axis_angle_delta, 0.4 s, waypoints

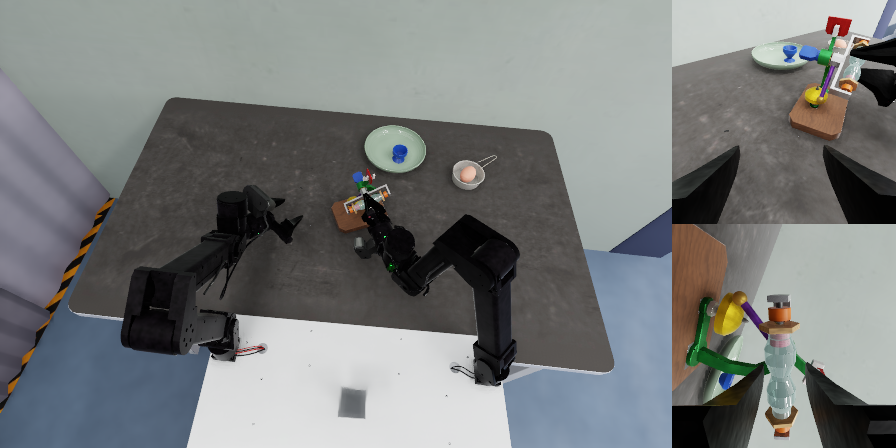R 377 -9 115, 92 40 0, -14 33 93, 36. L 328 194 115, 68 -59 -43, -65 -76 0, 69. Camera -181 40 911, 52 3 -86, 9 -100 1

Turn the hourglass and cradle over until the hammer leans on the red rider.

right position: -0.1 0.1 -0.1; rotation: -0.56 -0.44 0.71 0.6; gripper: 1.3
left position: 0.1 0.0 0.0; rotation: -0.45 -0.67 -0.59 0.1; gripper: 7.0
